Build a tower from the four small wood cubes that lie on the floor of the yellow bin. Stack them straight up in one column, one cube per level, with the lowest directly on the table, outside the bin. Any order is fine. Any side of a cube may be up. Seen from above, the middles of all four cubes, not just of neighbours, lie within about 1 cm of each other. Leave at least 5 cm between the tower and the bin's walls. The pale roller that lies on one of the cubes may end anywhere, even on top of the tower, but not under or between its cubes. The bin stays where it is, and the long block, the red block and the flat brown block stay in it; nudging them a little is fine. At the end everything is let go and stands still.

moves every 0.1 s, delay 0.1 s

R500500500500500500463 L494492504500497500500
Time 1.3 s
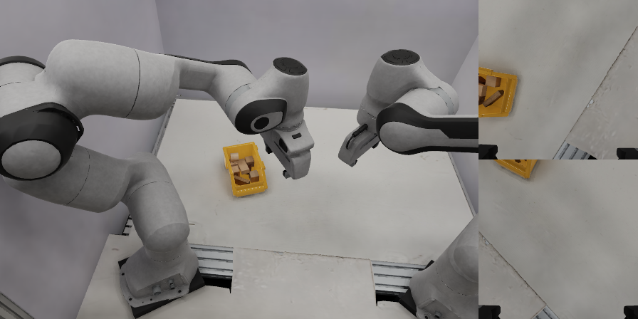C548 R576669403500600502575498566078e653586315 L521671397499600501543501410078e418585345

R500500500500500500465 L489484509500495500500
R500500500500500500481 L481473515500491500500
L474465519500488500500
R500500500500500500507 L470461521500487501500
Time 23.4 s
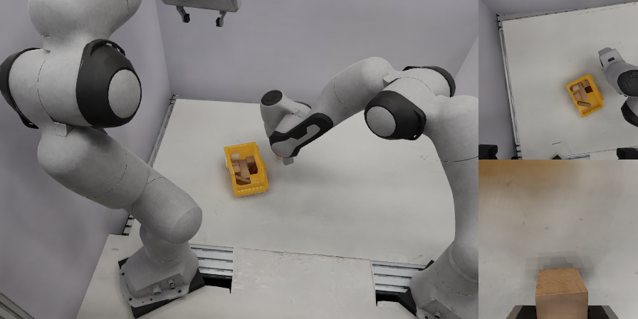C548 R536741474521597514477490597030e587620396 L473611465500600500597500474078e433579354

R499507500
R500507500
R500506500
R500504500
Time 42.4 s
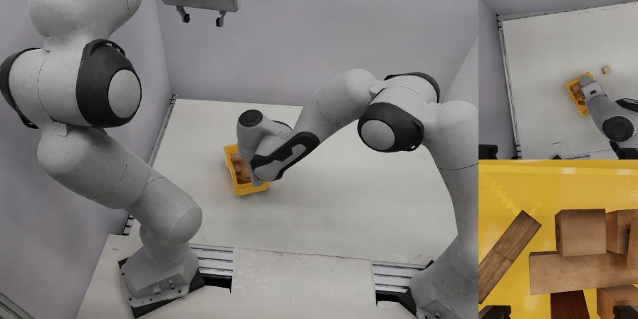C548 R506741452503598518478483596066e579619388 L473611465500600500597500474078e433579354

R499505503
R500505502
R501505501
R502505500
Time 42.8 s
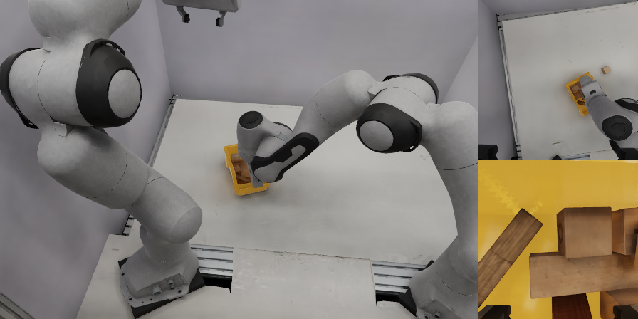C548 R506742451503598518478483596066e579620388 L473611465500600500597500474078e433579354

R503505499
R503504499
R504504499
R504504499
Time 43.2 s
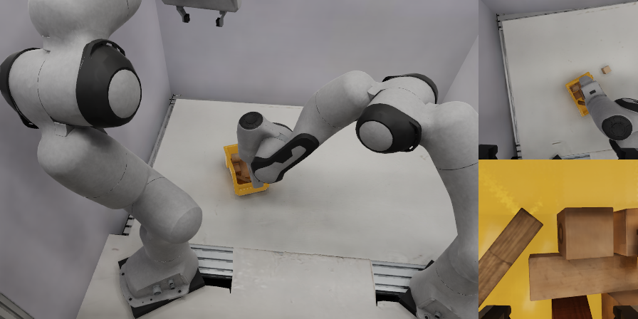C548 R506743452503598518478483596066e579620388 L473611465500600500597500474078e433579354

R504504499
R504504499
R504504499
R504504498
R500500500
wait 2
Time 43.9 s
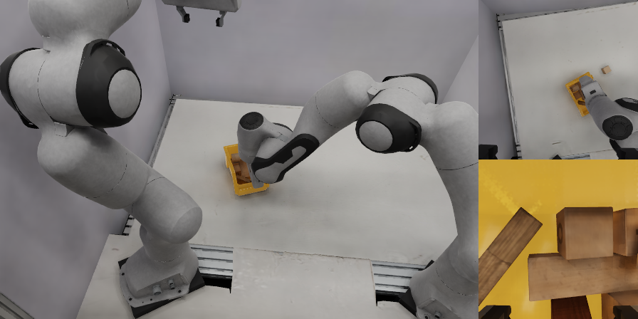C548 R506743452502598519478482596066e579620388 L473611465500600500597500474078e433579354

hold
R500500499500500500495
R500499499500500500495
R500499498500500500495
R501500496499500499494
R501500496499500499495
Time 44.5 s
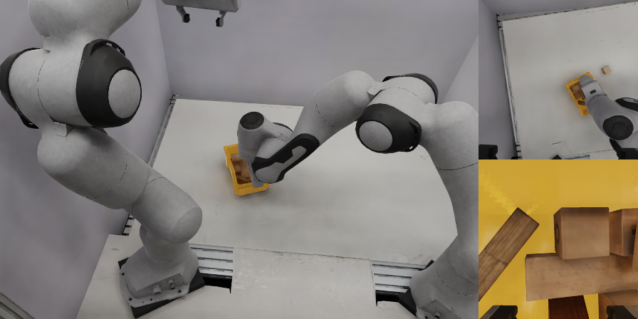C548 R506743452502598519478482596058e579620388 L473611465500600500597500474078e433579354

R501499495499500499495
R502500494499500499494
R502499494499500499494
R502499494499500499494
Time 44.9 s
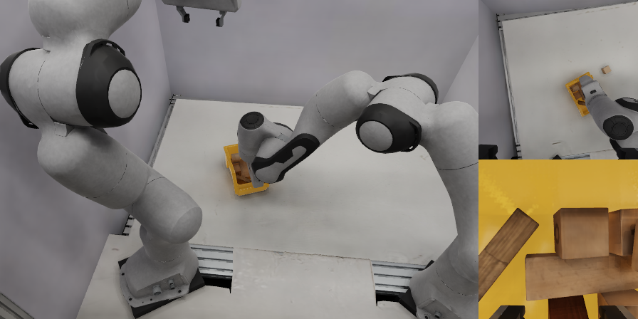C548 R506742452502598519478482596041e579620388 L473611465500600500597500474078e433579354

R502500493499500499494
R502499493499500499494
R502499493499500499494
R501497493500500500494
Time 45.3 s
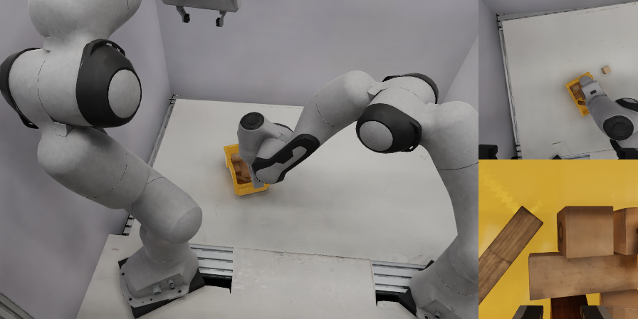C548 R507743451502598519477482596028e579620388 L473611465500600500597500474078e433579354

R499494495500500500494
R497493497500500500494
R497492498501500501494
R497492498501500501494
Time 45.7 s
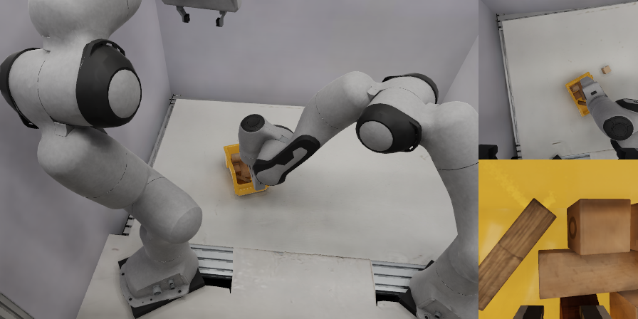C548 R507744450503598518477483596005e579620388 L473611465500600500597500474078e433579354

R497492498501500501495
R499484497500500501495
R501477496500500500495
R503474496
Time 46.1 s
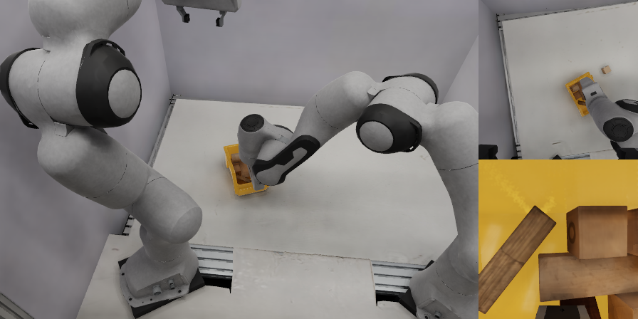C548 R506743450502598519477482596000e579620388 L473611465500600500597500474078e433579354

R505473496
R503481501
R501489507
R501496506498501498500
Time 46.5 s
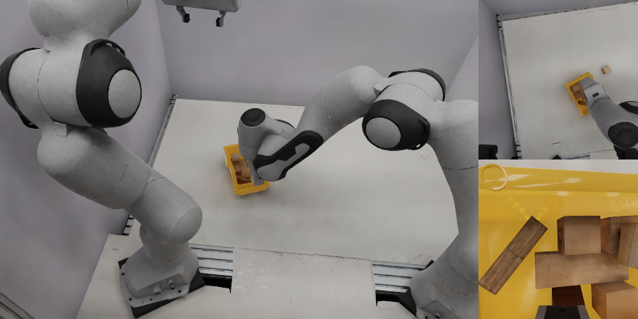C548 R506736451501598520477480595000e580616386 L473611465500600500597500474078e433579354

R499500510498501498500
R497501513498501498500
R496501515498501498500
R494503515498501498500
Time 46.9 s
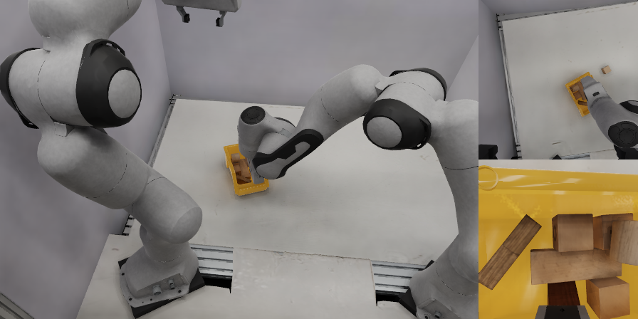C548 R506736452501598521478480596000e581616386 L473611465500600500597500474078e433579354

R495504513497500498500
R495506511497500498500
R496506509497500499500
R496505507497499499500
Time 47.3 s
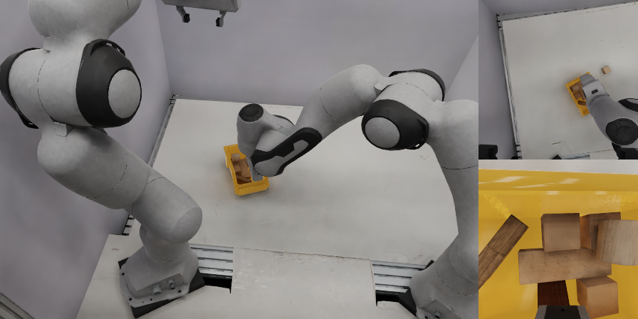C548 R506735454502598521479480596000e580617387 L473611465500600500597500474078e433579354

R496506506497499499500
R496507506497499499500
R497509506497499499500
R497510505497499499500
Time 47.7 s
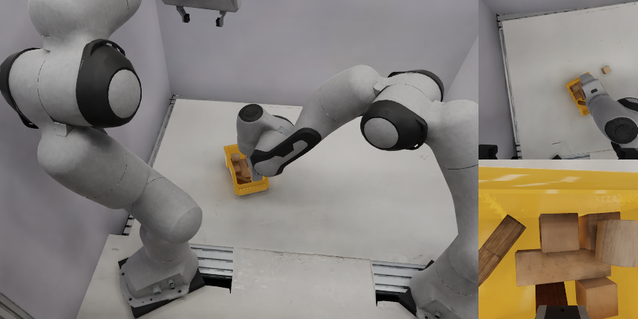C548 R505736454502598521479480596000e580618387 L473611465500600500597500474078e433579354

R497509505497499499500
R496507506
R496505506
R496504506
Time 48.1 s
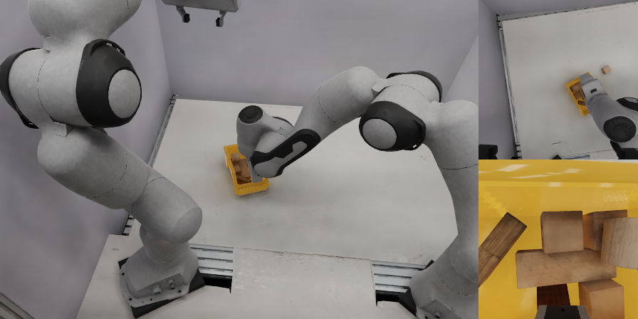C548 R506738454503598520479481596000e580618388 L473611465500600500597500474078e433579354

R496504506
R496504506
R497504505
R498503503
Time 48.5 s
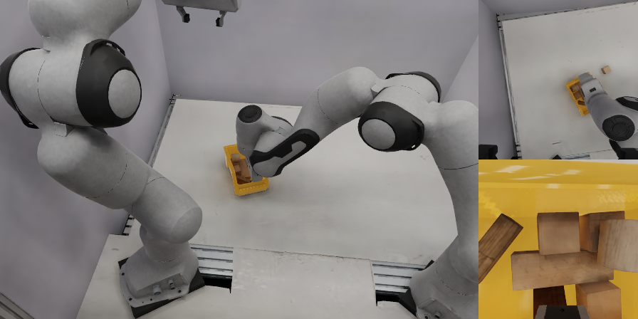C548 R505738455503598520478481596000e579619388 L473611465500600500597500474078e433579354

R498502501
hold
hold
R500499498
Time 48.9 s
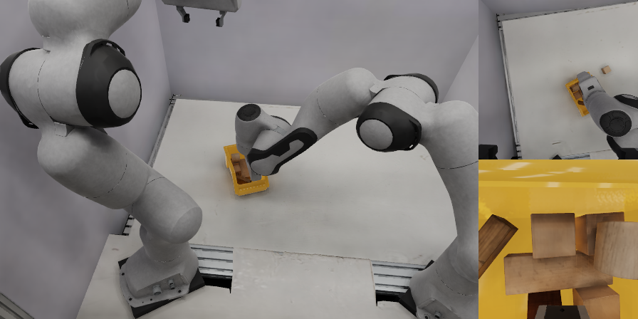C548 R504739456503598518478483596000e579621389 L473611465500600500597500474078e433579354

R501498499
R502499499
R502499500
R502499500
R502499500
R502499500
R502499500
R502499499
R502499499
R501499499
R501499499
R501499499
R501499499
R502494498
R503489498
R504487497
R504487497
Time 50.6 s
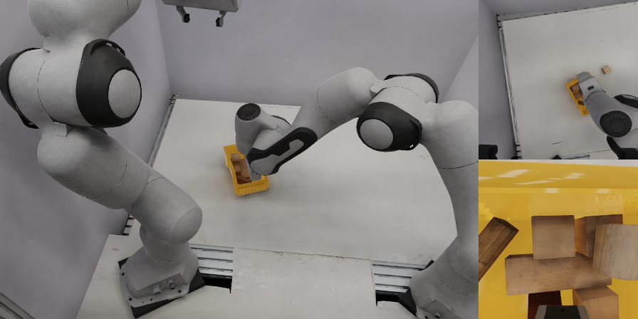C548 R504738456503598518478483596000e580620389 L473611465500600500597500474078e433579354

R502491506499498502500
R499496515498497504500
R499499515498497504500
R496501519499497505500
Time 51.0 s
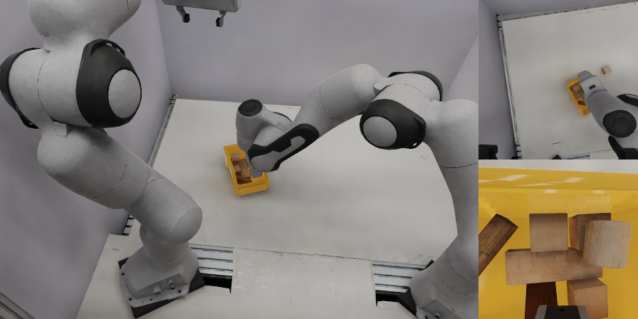C548 R505735457502598518477483596000e581619389 L473611465500600500597500474078e433579354

R491503519499497506500
R487504518499497507500
R486506517499497507500
R486508515500498506500
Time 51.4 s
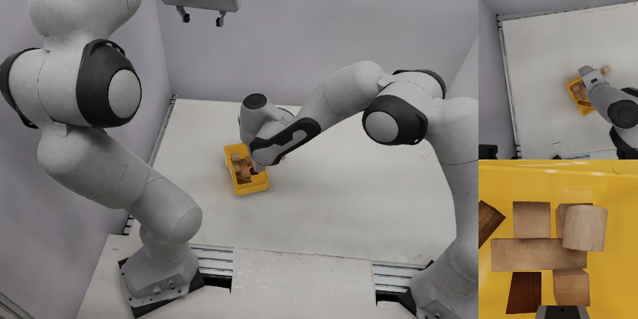C548 R506734461499599516475484596000e583619392 L473611465500600500597500474078e433579354

R487509514500498506500
R487509512500498506500
R487508510500499505500
R488507509500499505500
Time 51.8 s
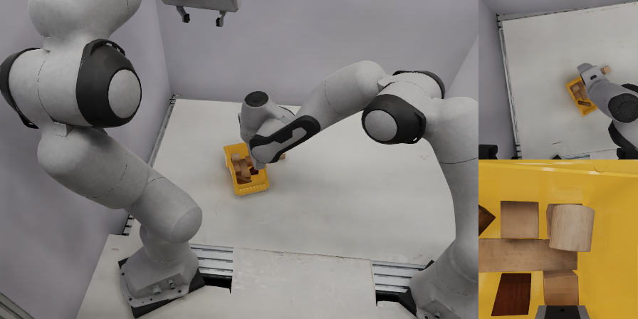C548 R506735464497599516474484595000e583621393 L473611465500600500597500474078e433579354

R488508507500499504500
R489510506500499504500
R489512506501499504500
R490513506501499504500
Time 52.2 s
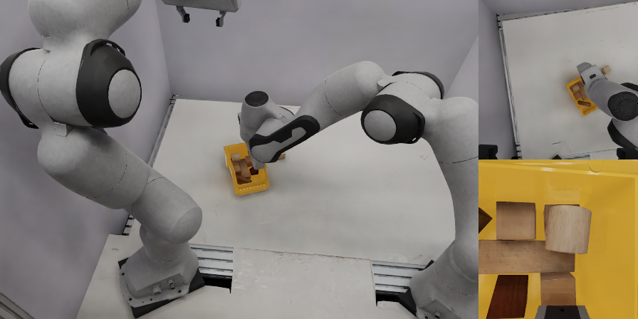C548 R505735464496599515474484595000e583621394 L473611465500600500597500474078e433579354

R490511506501499504500
R490509507501500504500
R490507507501500503500
R490506507501500503500
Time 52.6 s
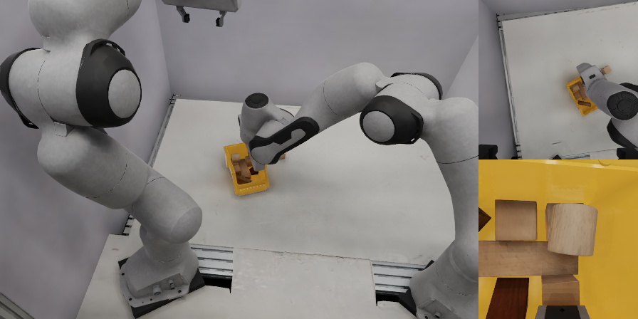C548 R505737464496599515474484595000e583622394 L473611465500600500597500474078e433579354

R490506507501500503500
R491506506501500503500
R494505504
R497503502
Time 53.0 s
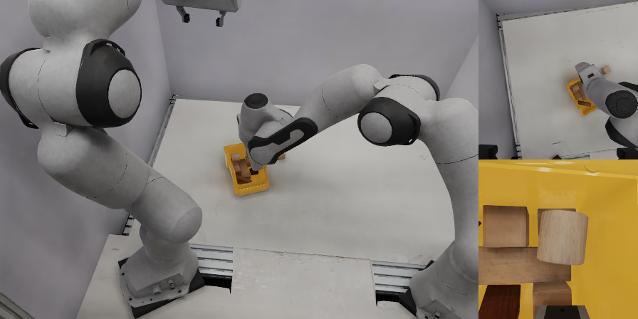C548 R504738466494599516474483595000e583624395 L473611465500600500597500474078e433579354

hold
hold
R500498499
R501498499
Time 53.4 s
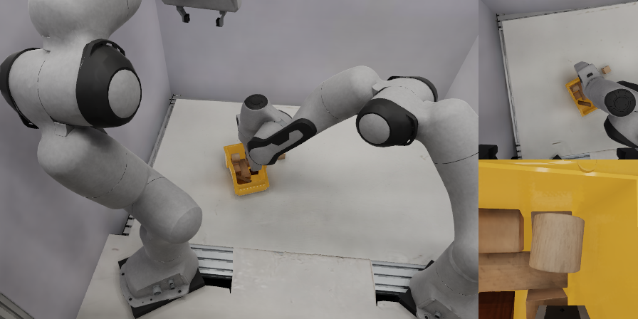C548 R503739466493598516475483595000e582625396 L473611465500600500597500474078e433579354

R501498498
R502499499
R502499499
R502499499
R502499499
R502499499
R502499499
R502499499
R502499499
R502499499
R502499499
R502499499
R502499499
R501500501
R500501503
R500503503
R499504503
R499505503
R499506503
R499508503
R499509503
R500510502
R500511501
R501512501
R501512501
R500510502
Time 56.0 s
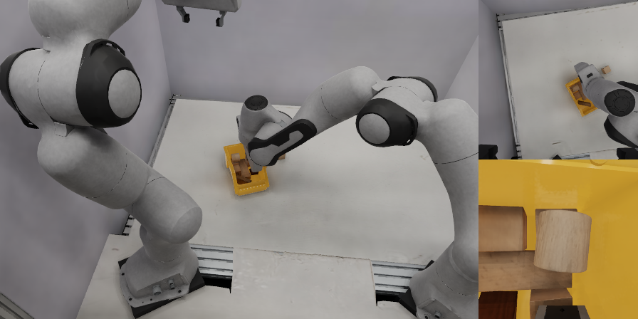C548 R503740466493599515474483595000e582626396 L473611465500600500597500474078e433579354

R499509503
R498508504
R498508504
R498508504
R498508504
R498507504
R498507504
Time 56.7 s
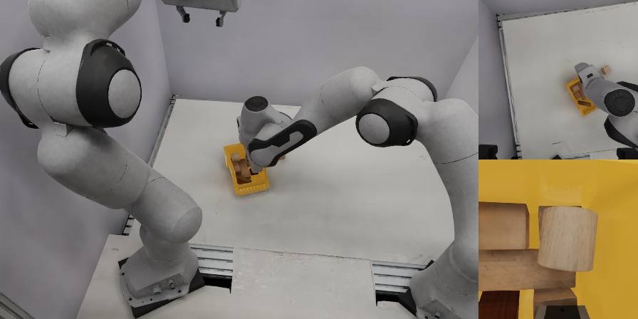C548 R504740465494599515474483595000e582626396 L473611465500600500597500474078e433579354

R500500500
hold
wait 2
R501500498500500500523
R501499496500500500523
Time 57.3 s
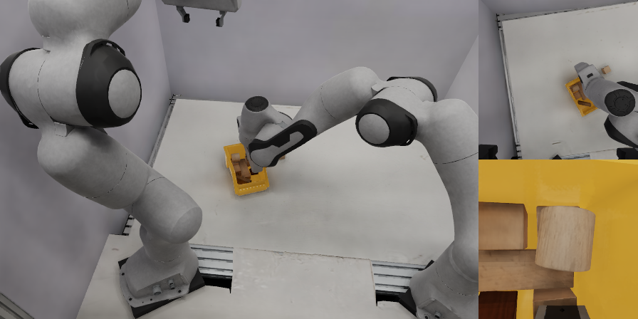C548 R503740466493598516474483595002e582626396 L473611465500600500597500474078e433579354

R502499494499500500519
R503501491
R502499492
R502499493
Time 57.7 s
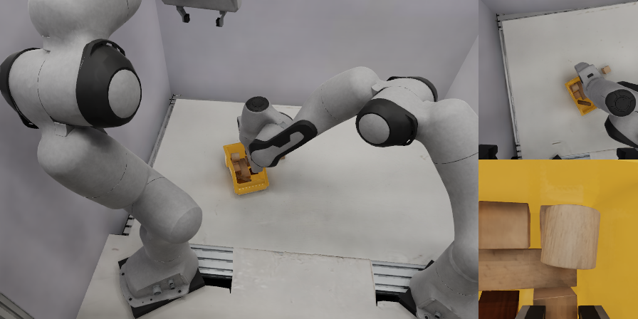C548 R504740466493598516474482595021e582626396 L473611465500600500597500474078e433579354

R502498493
R502498493
R503492491
R505485490
R505483490
R504481491
R502483491500501497500
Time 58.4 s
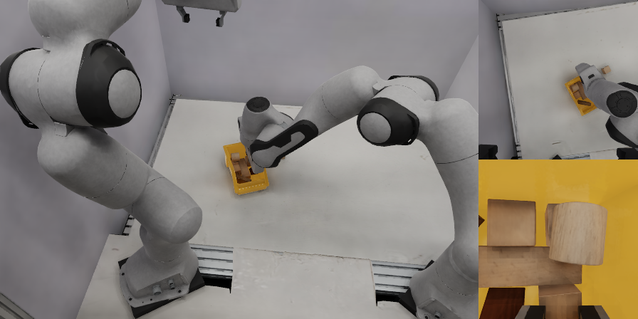C548 R504740465493598516474483595021e583625395 L473611465500600500597500474078e433579354

R500486489501502495500
R498490488502502493500
R498492487502503491500
R499491490502503491500
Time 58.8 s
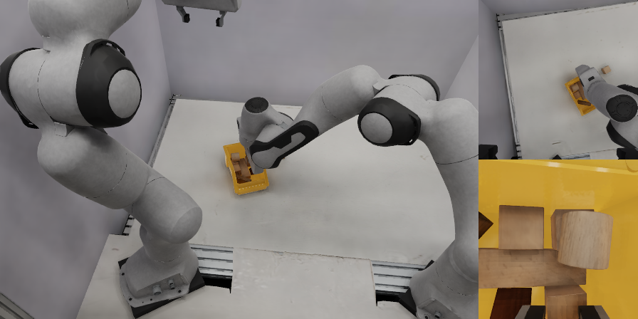C548 R504739463495598517473482595021e582623394 L473611465500600500597500474078e433579354

R500489493501503493500
R501488498501503495500
R501487501501503496500
R502489502501503496500
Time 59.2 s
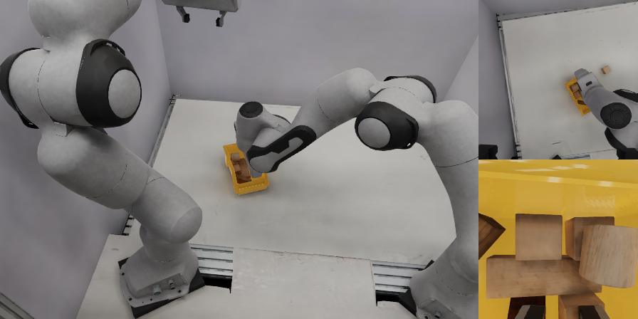C548 R503740460499598518473483595021e580623392 L473611465500600500597500474078e433579354

R501491502501503496500
R500494500500502497500
R499497500
R499498500
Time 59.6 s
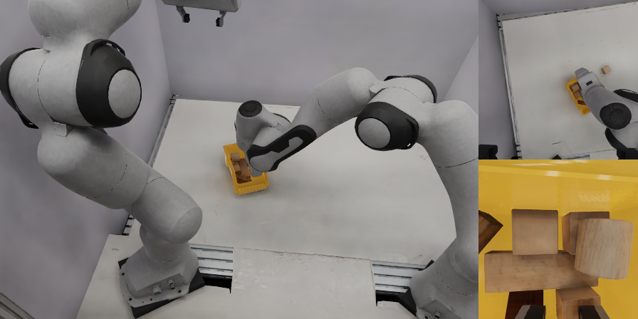C548 R504739460501598518474482595021e580623392 L473611465500600500597500474078e433579354

R499497500
R499497500
R499497500
R499497500
R498497500
R498497501
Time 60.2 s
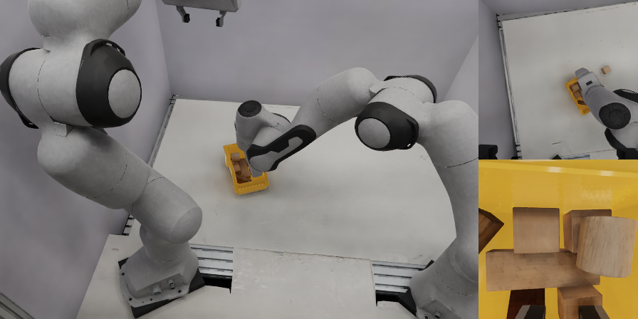C548 R504739460502598518474483595021e580623392 L473611465500600500597500474078e433579354

R498498501
hold
hold
hold
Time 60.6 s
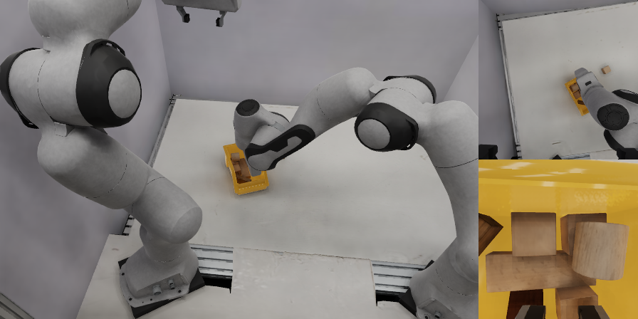C548 R504738461503598518474483595021e580623391 L473611465500600500597500474078e433579354

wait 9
R502496498500500500512
R503491497500500500512
R503489497500500500508
R504487497
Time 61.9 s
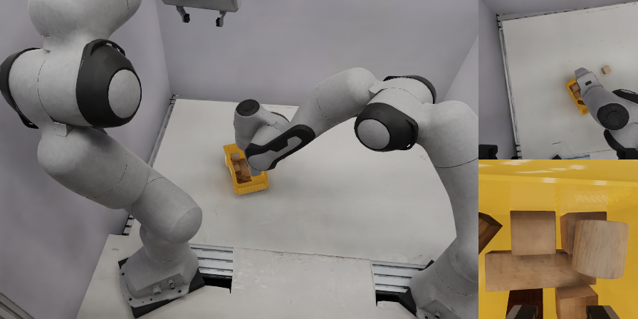C548 R504738461503598518474483595031e580623391 L473611465500600500597500474078e433579354

R502488500501500501500
R501491504503499502500
R500494507504499503500
R499495509505499504500
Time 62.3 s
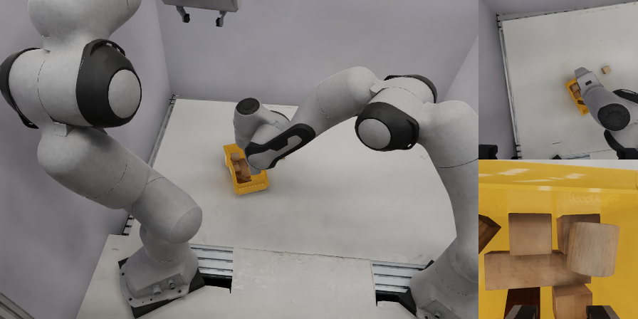C548 R504737461502598519475482595031e580623391 L473611465500600500597500474078e433579354

R497496509505498505500
R497498507504498504500
R498499505504499504500
R498500503503499503500
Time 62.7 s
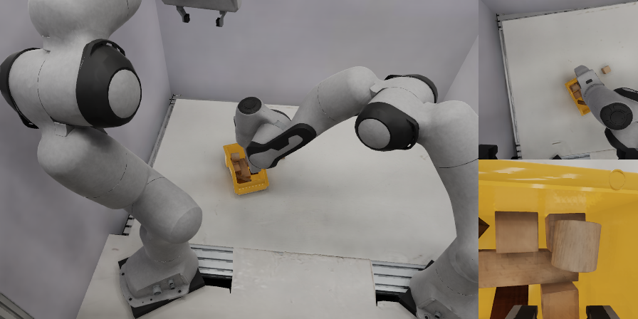C548 R503736464500598522474479594031e580623391 L473611465500600500597500474078e433579354

R499501502503499503500
R499503501502499502500
R499504501502499502500
R499506501502499502500
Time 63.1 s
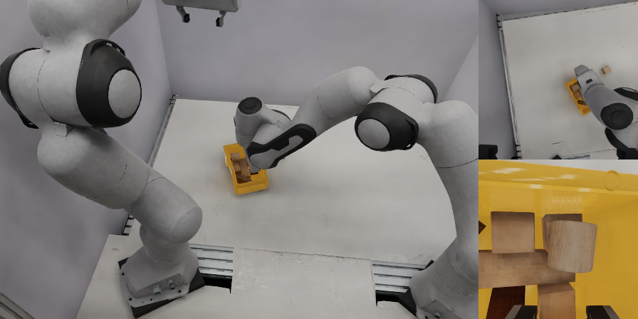C548 R503736464499597522474478594031e580623391 L473611465500600500597500474078e433579354

R499507501502499502500
R499505501502499503500
R499504502502499503500
R499502502502500503500
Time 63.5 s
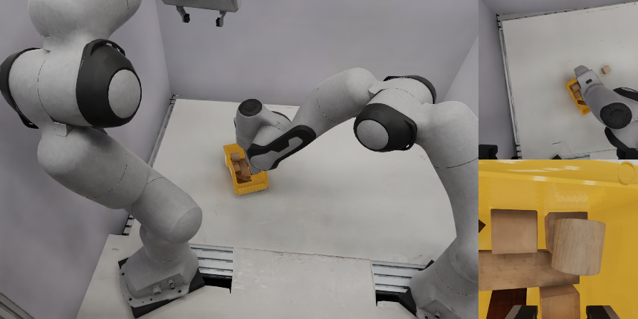C548 R503738464499597522474478594031e579623392 L473611465500600500597500474078e433579354

R499500502
R499500502
R499500502
R499500501
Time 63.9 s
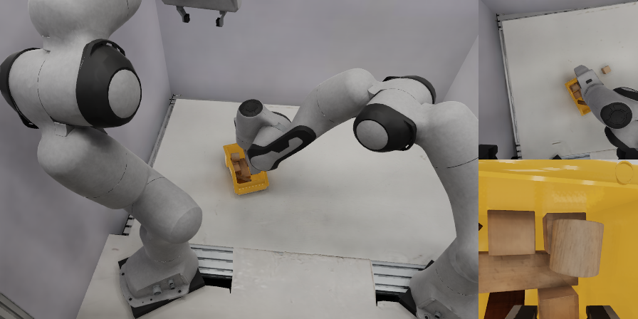C548 R503738464498597523474477594031e579624392 L473611465500600500597500474078e433579354

hold
hold
hold
hold
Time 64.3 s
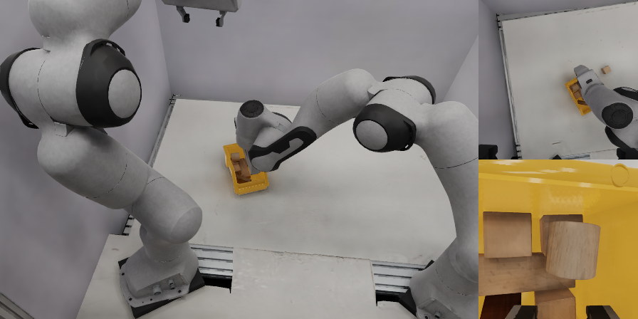C548 R502738464497597524474476594031e579624392 L473611465500600500597500474078e433579354

hold
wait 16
R502502500499500499510
R502504502498500499510
R502506502498500499508
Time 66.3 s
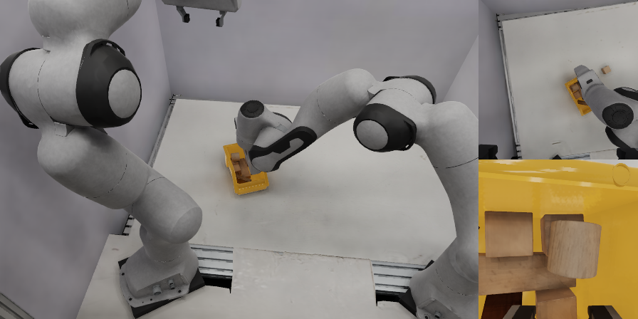C548 R503738464497597524474476594036e579624392 L473611465500600500597500474078e433579354

R501508502
R501510502
R500511502
R500512502
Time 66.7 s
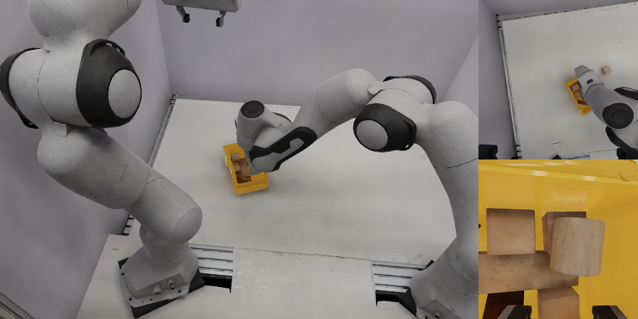C548 R503739464497597524474476594039e579624392 L473611465500600500597500474078e433579354

R500513502
R500514502
R499515503
R498513503
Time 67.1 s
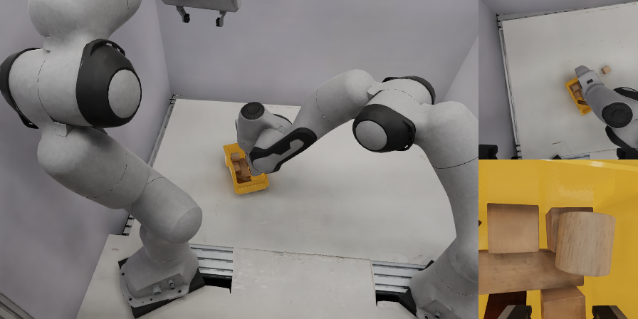C548 R504740464498597523474477594039e579624392 L473611465500600500597500474078e433579354

R498511503
R497508504
R496507504
R496507504
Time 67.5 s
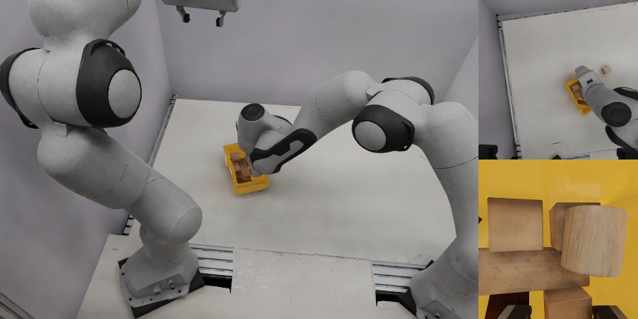C548 R504741463498597523474478594039e579625392 L473611465500600500597500474078e433579354

R496507504
R496507504
R496505505
R496504504
R497504503
